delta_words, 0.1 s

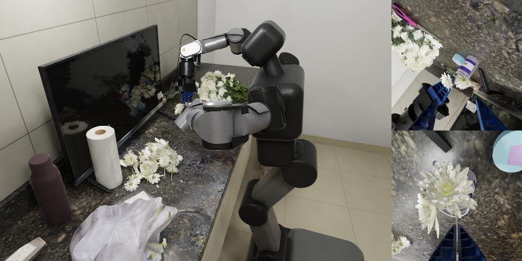R -48 624 1333, -4 90 -42, 78 29 55, 1. L -15 586 1129, 2 50 87, -75 59 -32, 44. Camera 720, 0 50 87, 100 0 0

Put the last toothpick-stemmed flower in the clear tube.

R left 7 down 8 away 3 tipaway 0 close 1 L right 0 open 1
